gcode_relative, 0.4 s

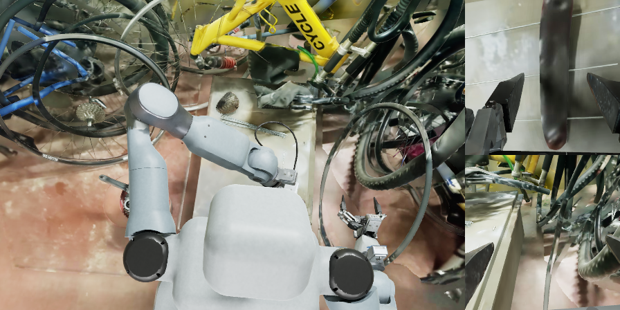R 252 -370 419, 95 0 -31, 0 -100 1, 101. L 260 -130 317, -6 -33 -94, -98 18 0, 58. Camera -25 38 1526, 33 2 -94, 8 -100 1

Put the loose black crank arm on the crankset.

T2 G91 G1 X-0.9 Y0.2 Z-36.8 A-0.1 B0.2 C0.1 S55.4
